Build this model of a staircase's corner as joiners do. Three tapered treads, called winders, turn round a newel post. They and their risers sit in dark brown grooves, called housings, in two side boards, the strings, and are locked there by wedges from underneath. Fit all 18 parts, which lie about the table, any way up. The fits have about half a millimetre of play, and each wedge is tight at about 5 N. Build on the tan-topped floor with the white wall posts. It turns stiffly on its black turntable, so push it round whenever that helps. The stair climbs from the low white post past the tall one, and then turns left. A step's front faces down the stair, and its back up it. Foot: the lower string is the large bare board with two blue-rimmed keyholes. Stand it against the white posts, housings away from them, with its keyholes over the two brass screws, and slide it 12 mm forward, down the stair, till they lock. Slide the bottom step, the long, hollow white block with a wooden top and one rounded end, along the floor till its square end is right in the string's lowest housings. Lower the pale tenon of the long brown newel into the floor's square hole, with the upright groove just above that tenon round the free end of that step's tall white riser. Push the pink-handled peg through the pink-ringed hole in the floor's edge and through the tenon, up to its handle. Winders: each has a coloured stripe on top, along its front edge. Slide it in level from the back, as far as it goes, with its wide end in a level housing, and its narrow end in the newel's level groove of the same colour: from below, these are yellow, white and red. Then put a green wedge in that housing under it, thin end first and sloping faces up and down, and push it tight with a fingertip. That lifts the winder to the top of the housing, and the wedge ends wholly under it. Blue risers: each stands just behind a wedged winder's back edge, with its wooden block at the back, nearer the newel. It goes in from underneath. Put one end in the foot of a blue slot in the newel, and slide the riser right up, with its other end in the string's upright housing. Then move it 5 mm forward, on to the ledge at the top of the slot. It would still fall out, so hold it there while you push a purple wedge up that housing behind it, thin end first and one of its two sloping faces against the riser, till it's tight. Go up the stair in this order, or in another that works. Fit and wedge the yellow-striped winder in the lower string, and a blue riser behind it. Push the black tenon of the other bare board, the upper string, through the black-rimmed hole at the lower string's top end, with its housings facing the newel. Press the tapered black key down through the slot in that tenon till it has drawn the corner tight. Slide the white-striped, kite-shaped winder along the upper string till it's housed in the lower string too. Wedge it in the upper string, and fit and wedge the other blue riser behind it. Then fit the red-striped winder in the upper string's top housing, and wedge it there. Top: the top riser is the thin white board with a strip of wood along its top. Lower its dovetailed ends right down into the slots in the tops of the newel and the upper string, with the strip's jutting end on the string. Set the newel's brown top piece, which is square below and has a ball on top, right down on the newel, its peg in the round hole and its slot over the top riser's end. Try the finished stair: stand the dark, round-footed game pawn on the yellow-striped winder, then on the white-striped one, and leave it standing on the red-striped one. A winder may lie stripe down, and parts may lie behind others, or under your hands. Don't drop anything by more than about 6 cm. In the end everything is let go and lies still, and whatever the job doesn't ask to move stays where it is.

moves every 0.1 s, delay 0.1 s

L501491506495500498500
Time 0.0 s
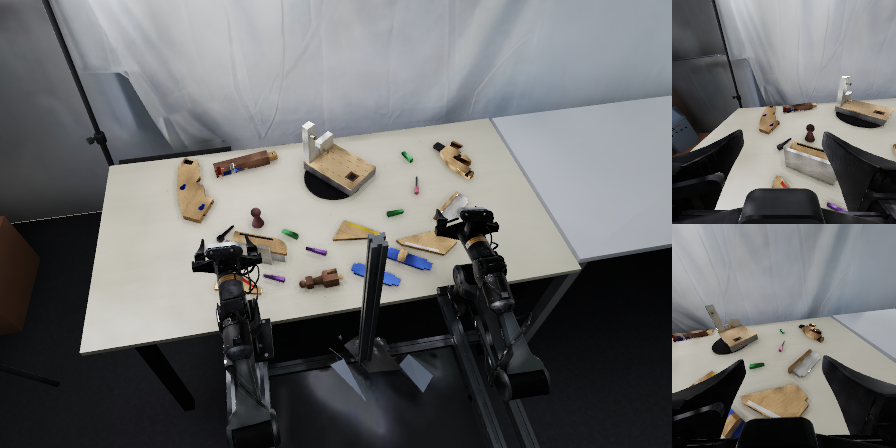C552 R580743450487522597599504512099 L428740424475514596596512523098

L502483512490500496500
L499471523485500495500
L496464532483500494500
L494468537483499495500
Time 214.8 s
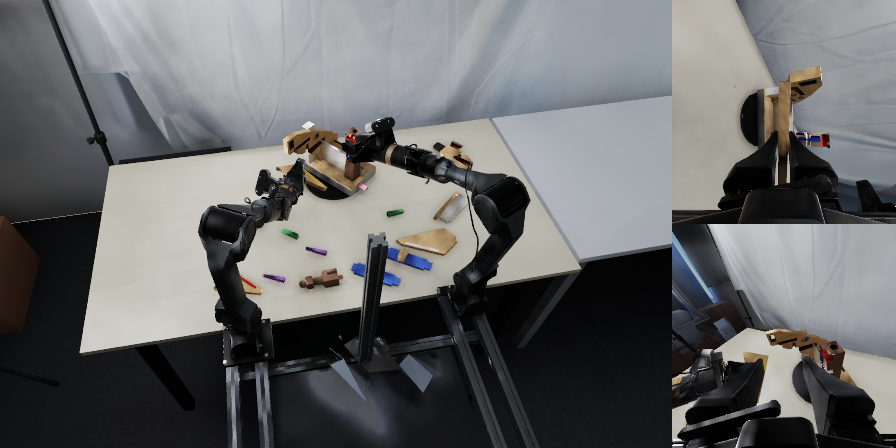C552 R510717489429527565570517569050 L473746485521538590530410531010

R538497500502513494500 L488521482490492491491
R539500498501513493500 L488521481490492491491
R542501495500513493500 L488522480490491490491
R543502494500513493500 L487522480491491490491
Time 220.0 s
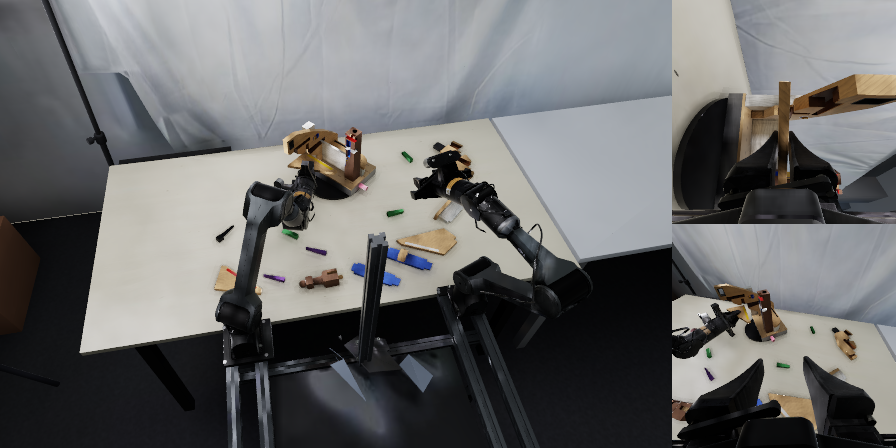C552 R557723461465550579590494543050 L479761513515500599501400499010

hold
hold
L502498503
L504498506
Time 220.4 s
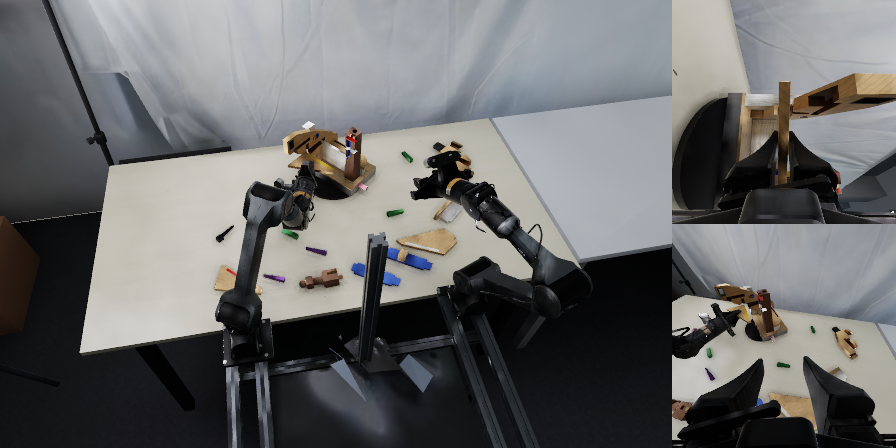C552 R557723461465550579590495543050 L479761513515499599501400499010

L508497509
L510500511498499500491
L511502512497499500491
L510501512
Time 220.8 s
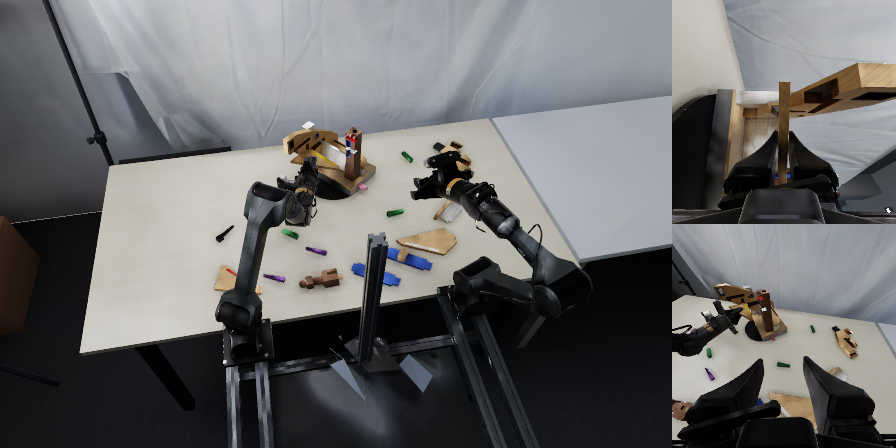C552 R557723461466550579590495543050 L482759516516498599499400498010

L506502508
L505501507
L505501507
L505500508
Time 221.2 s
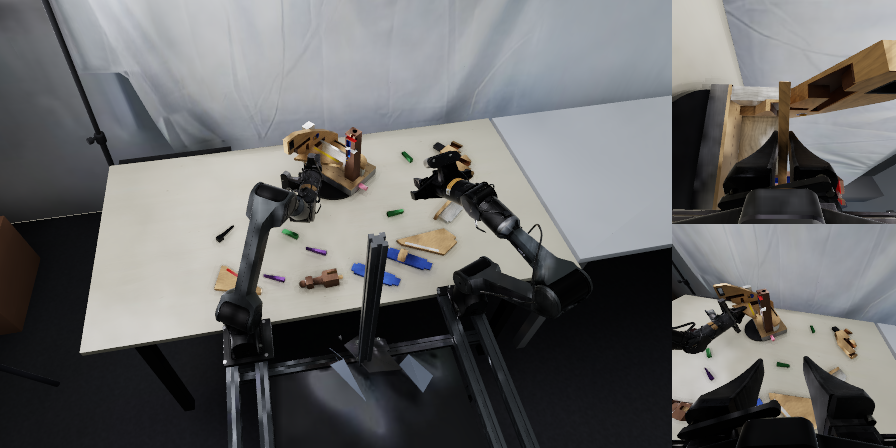C552 R557724461466550579590494543050 L484758519515498599499400499010

L505500507
L505499506
L505499507
L504499506
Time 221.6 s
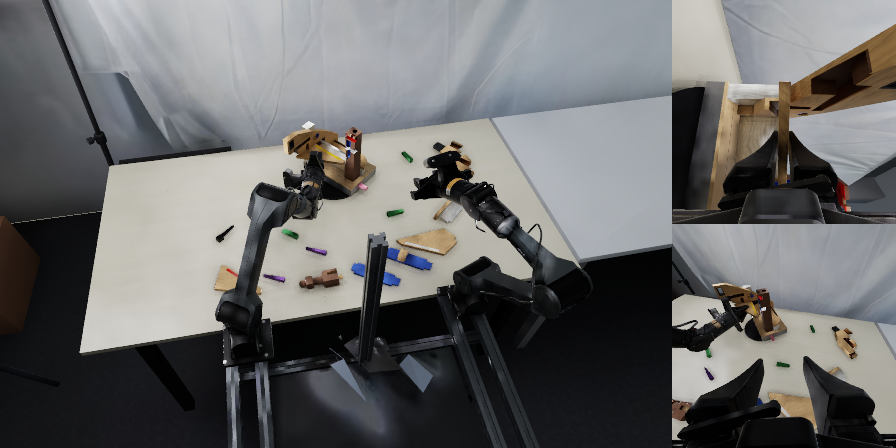C552 R557724461466550579590494543050 L486758521515499599499400499010

L503499504
L502499502
hold
hold
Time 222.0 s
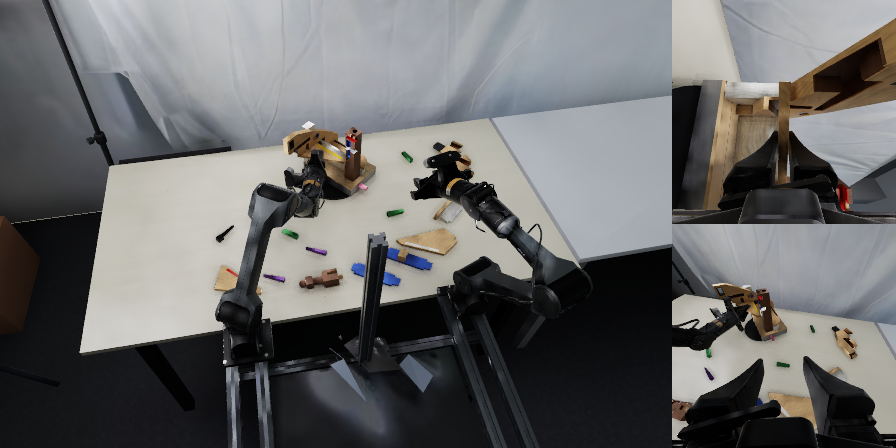C552 R557724461466550579590494543050 L486758522515499599499400499010

hold
hold
hold
hold
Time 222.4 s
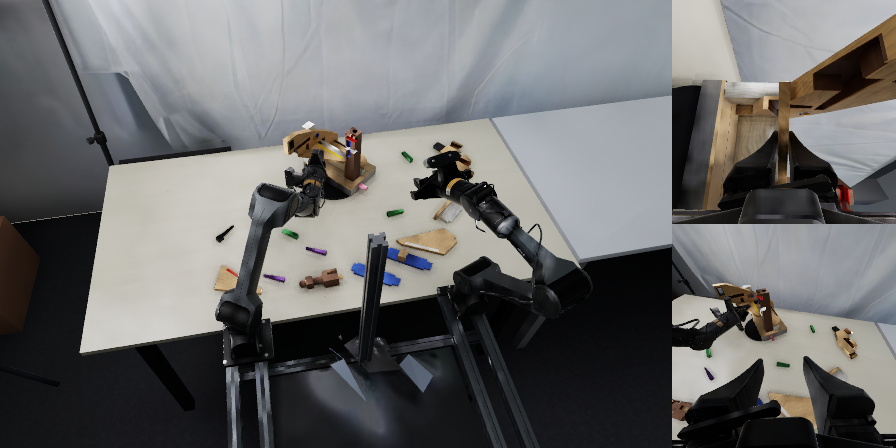C552 R557724461466550579590494543050 L487758522515500599500400500010

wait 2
L501500501
L502500503
L504499505
L505499506
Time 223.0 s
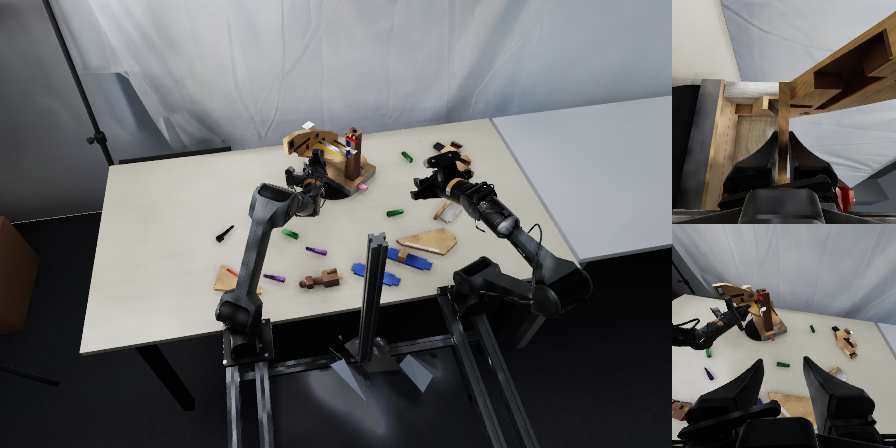C552 R557724461466550579590494543050 L487758523515500599500400500010

L504499504
L505498504
L506498504
L507497505502500500491
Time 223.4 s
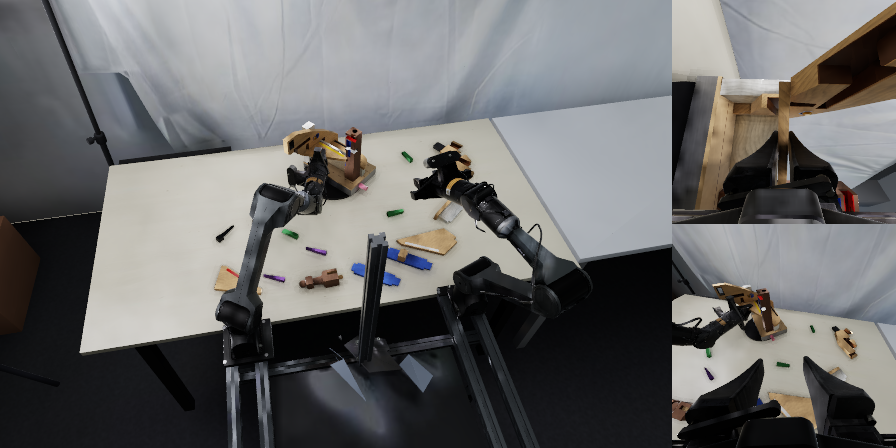C552 R557724461466550579590494543050 L488758524514500599500400500010

L505497504
L505497504
L506497505
L507497506
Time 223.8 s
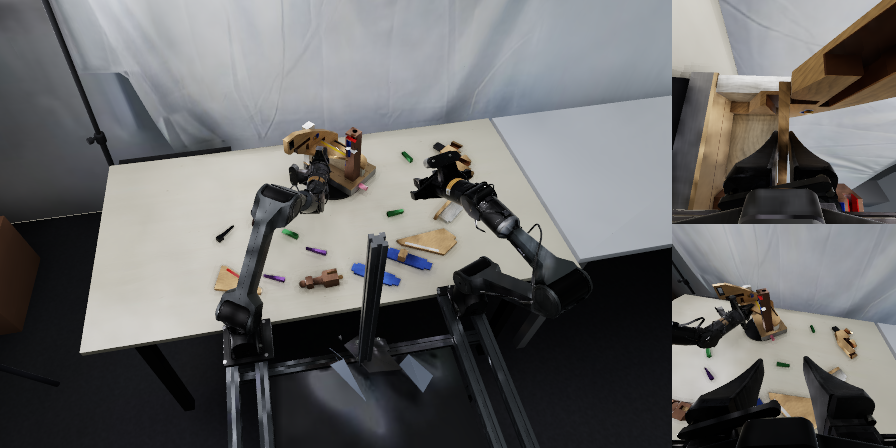C552 R557724461466550579590494543050 L490758526514500599499400500010

L507497507
L507497506
L508496506
L508496506
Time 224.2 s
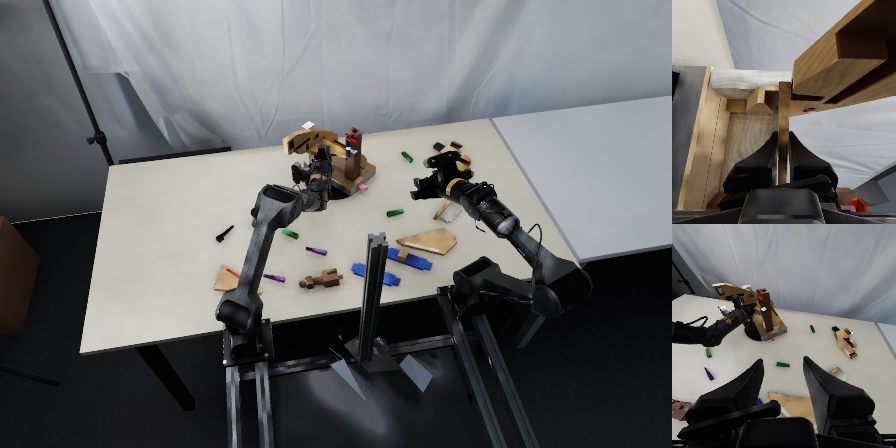C552 R557724461466550579590494543050 L491758528514500599499400500010

L507496504
L507496502501502501491
L507496501
L506496501
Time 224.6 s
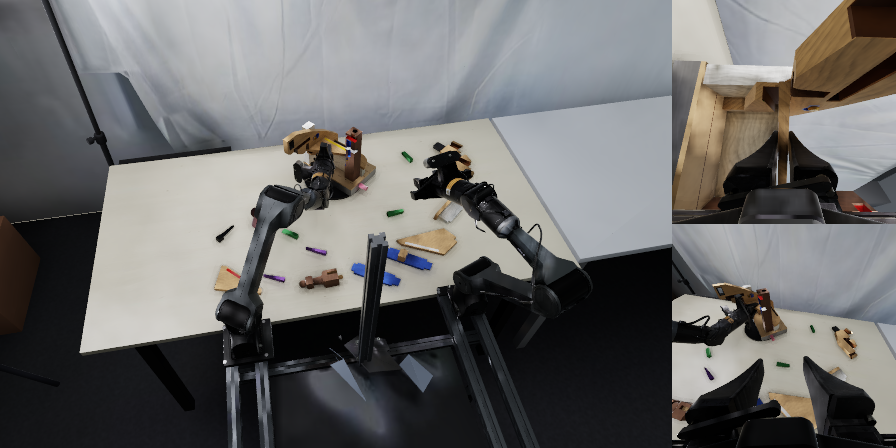C552 R557724461466550579590494543050 L493758529514500599499400500010

L505496500
L503498501
L500499501501500501491
L499500501
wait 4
L498498501501500500491
L497497501
L496497501501499499491
L497496500
L497496500501499499528
L497497501501499499528
L497497500501499499520
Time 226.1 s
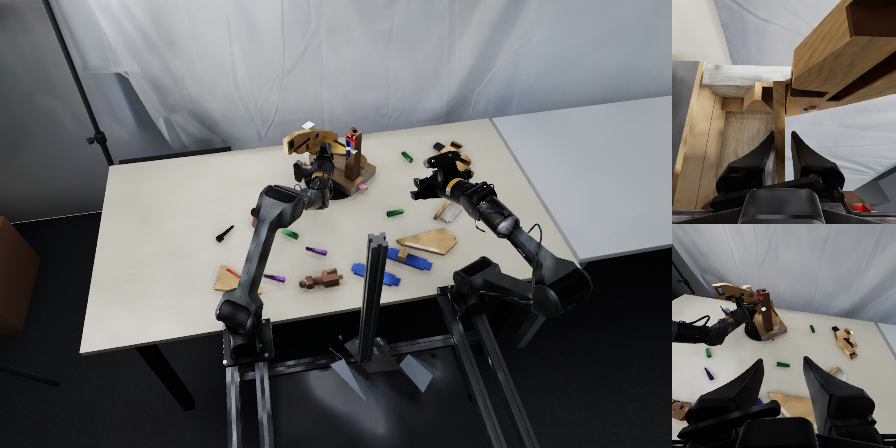C552 R557724461466550579590494543050 L493757530513498599499400498034

L497500499
L497503499
L497503499
L497503499
L497503499
L497503499
L495503491
L494503485
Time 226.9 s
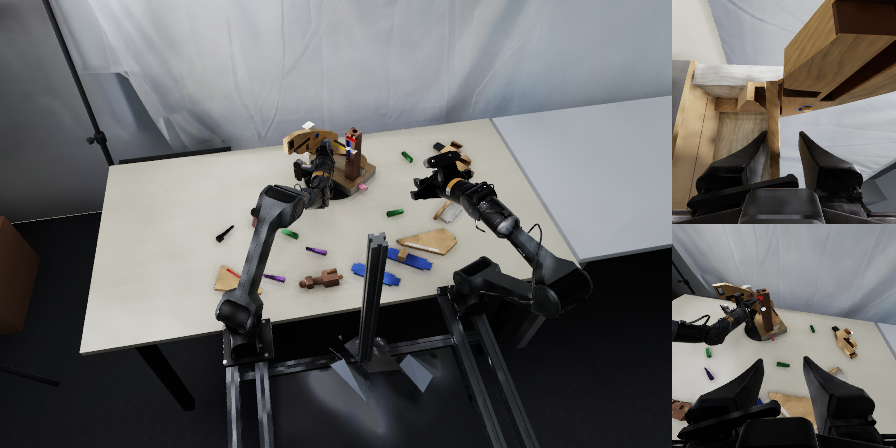C552 R557724461466550579590494543050 L492756530513497599499400497037

L494503482
L496502487
L498502488
L499502488
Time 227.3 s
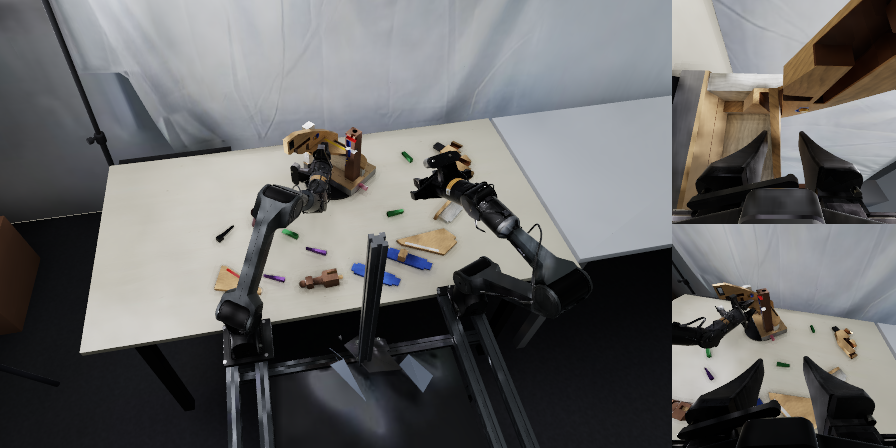C552 R557724461466550579590494543050 L490756525512497599500400497037

L499503488
L499503488
L499502488
L499502488
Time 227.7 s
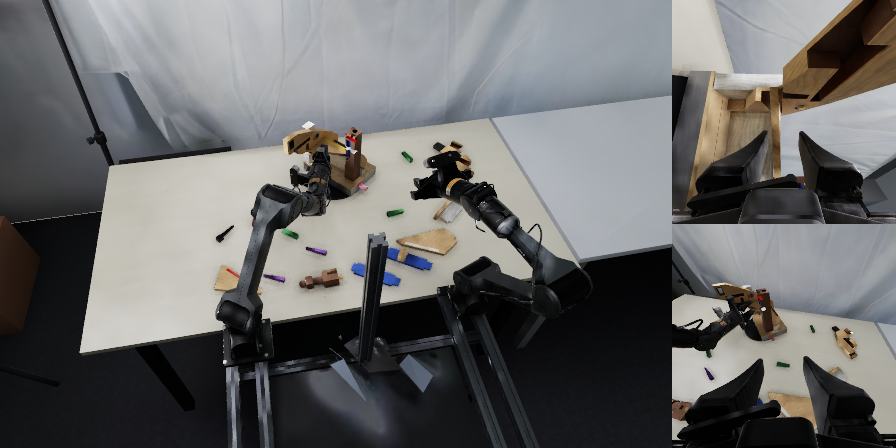C552 R557724461466550579590494543050 L490756523512497599500400497037

L499502490
L499503493
L500503495
L500503496
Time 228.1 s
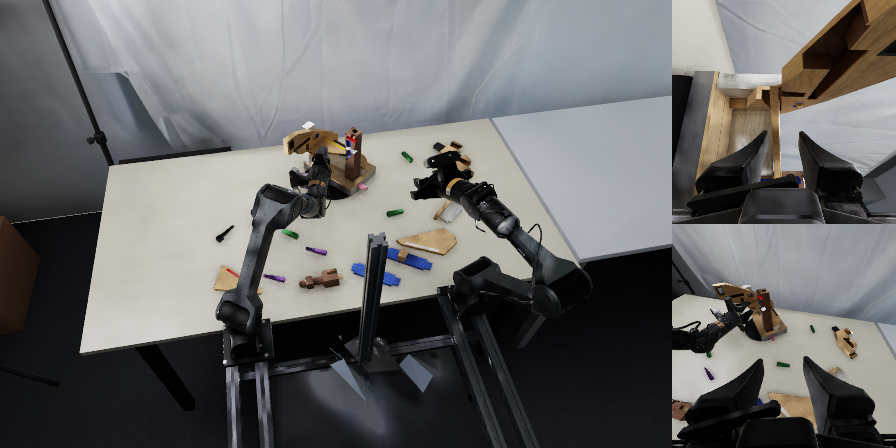C552 R557724461466550579590494543050 L490756521513497599500400497037

L500503497
L500503497
L499503497
L499503497
L499503497
R498502503498498495488 L495492495497500504500
R496505506497495491488 L492481493496501509500
R493506509496492486494 L488471490495502515500
